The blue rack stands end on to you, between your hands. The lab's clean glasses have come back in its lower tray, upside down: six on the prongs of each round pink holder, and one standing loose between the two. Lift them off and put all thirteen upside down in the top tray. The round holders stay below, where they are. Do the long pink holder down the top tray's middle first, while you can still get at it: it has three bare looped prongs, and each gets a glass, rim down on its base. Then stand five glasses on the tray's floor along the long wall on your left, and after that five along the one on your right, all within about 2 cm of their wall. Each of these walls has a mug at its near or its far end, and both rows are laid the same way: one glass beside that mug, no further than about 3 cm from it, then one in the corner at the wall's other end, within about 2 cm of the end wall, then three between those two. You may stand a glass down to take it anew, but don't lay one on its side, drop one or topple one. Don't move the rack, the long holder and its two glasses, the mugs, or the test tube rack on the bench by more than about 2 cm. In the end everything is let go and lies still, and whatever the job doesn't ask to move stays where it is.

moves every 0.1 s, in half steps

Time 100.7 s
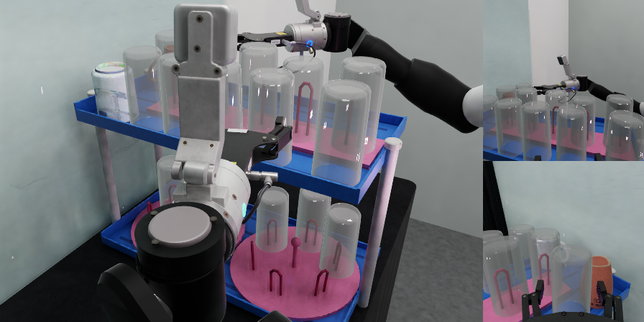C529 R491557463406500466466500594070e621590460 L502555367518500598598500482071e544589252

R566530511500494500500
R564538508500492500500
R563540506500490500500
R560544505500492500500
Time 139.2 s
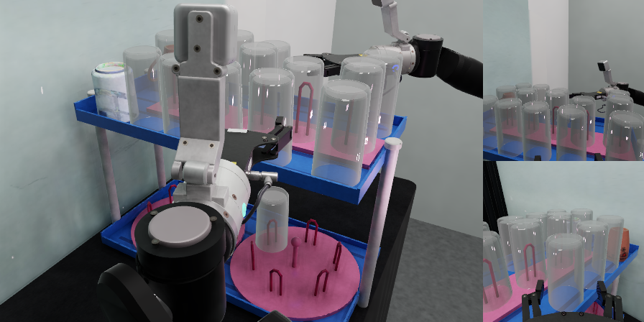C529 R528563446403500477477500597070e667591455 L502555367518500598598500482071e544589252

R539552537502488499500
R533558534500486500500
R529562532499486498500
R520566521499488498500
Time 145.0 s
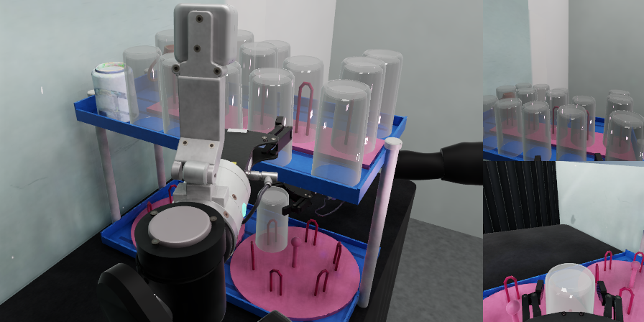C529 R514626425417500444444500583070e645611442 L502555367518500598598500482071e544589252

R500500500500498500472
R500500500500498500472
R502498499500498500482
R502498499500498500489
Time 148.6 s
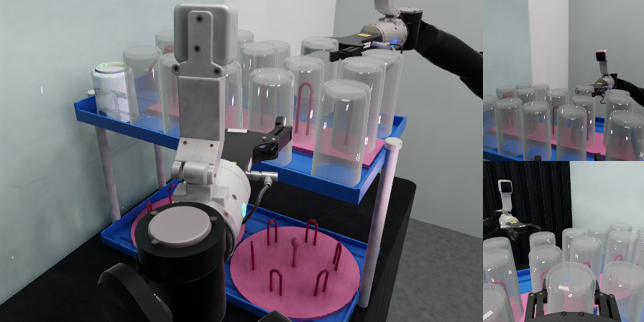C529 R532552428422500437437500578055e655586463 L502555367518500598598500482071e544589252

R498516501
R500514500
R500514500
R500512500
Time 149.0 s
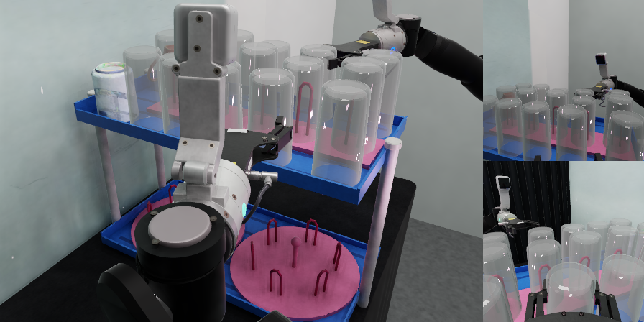C529 R531555429422500438438500578055e656586463 L502555367518500598598500482071e544589252

R502510499
R502506499
hold
hold
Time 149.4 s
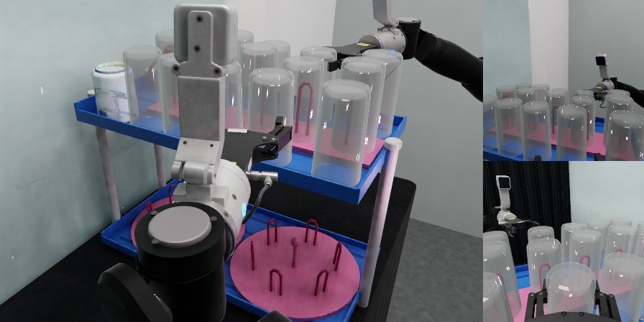C529 R532556429422500438438500578055e657587462 L502555367518500598598500482071e544589252

hold
hold
R500502500500498500518
R500502500500498500518
R498498501500500500513
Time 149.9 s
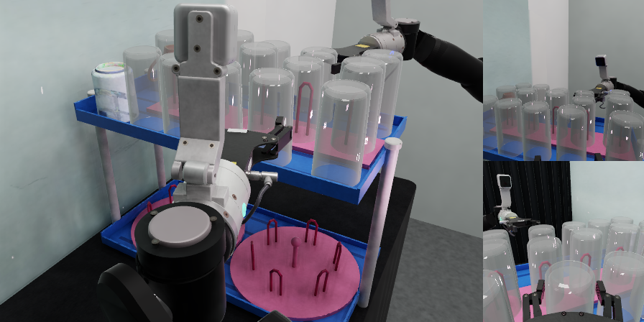C529 R532556428422500437437501578069e657587462 L502555367518500598598500482071e544589252

R500494500
R511494510
R524496520
R536500532
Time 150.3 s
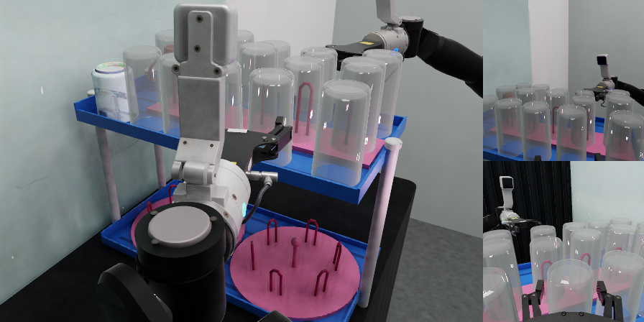C529 R535555431423500437437500577070e660585462 L502555367518500598598500482071e544589252

R541502540
R541504548
R538504547
R523502530
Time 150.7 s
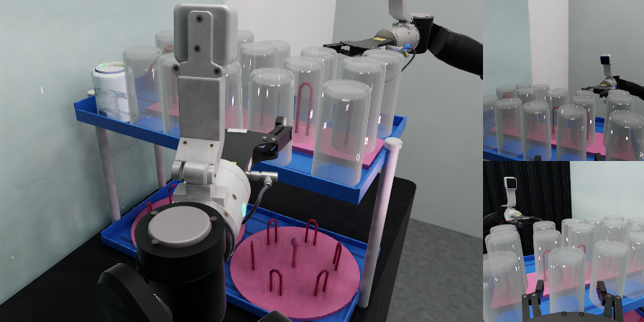C529 R543555439423500437437500577070e667581461 L502555367518500598598500482071e544589252

R518502526
R522500529
R523500530
R515500521
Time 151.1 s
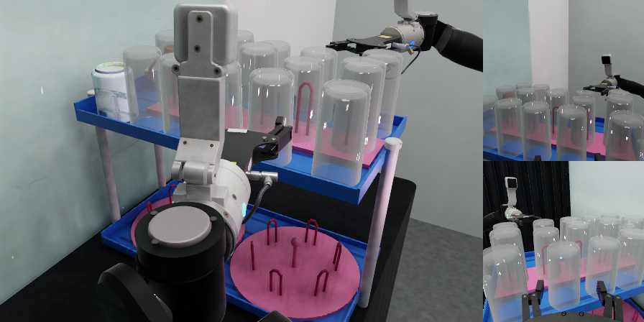C529 R547556444422500437437500578070e670580461 L502555367518500598598500482071e544589252

R512502516
R511500514
R511500514
R510500513
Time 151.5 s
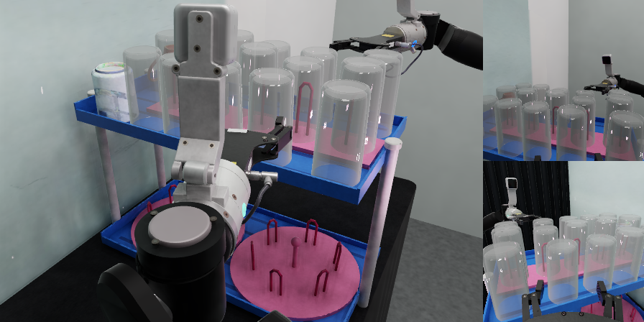C529 R549556447422500437437500578070e671579460 L502555367518500598598500482071e544589252

R510500513
R510500513
R507500512
R504500507e507488503
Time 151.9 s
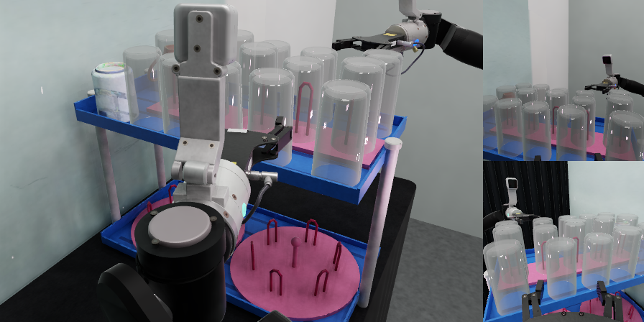C529 R551555448422500437437500578070e672579460 L502555367518500598598500482071e544589252

Re506488501
hold
hold
hold
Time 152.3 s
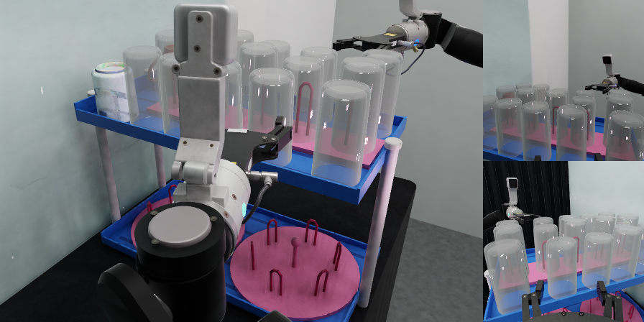C529 R551556449423500437437500577070e672578460 L502555367518500598598500482071e544589252

hold
hold
hold
hold
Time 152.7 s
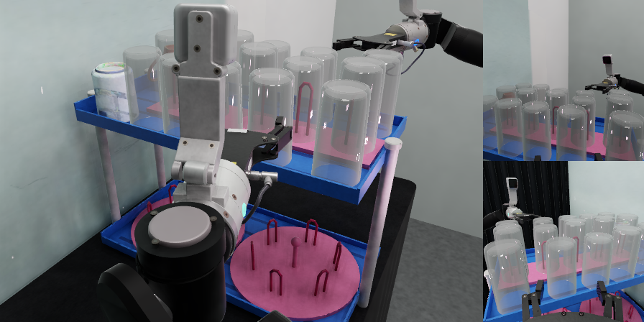C529 R551556449423500437437500577070e672577460 L502555367518500598598500482071e544589252

hold
hold
hold
hold
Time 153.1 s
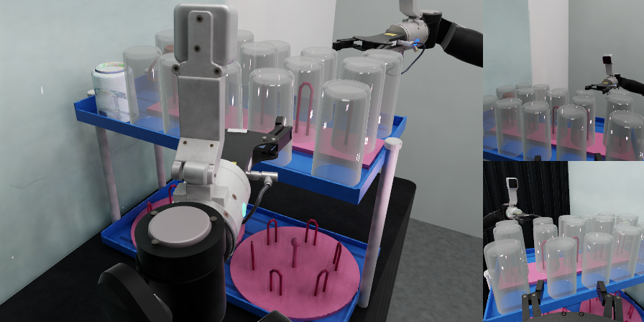C529 R551556449423500437437500577070e672577460 L502555367518500598598500482071e544589252

hold
hold
hold
hold
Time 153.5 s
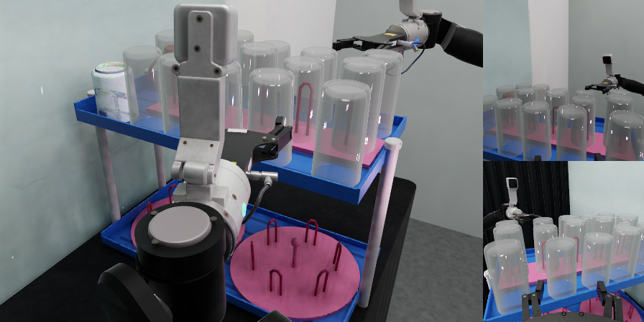C529 R551556449423500437437500577070e672577460 L502555367518500598598500482071e544589252

done
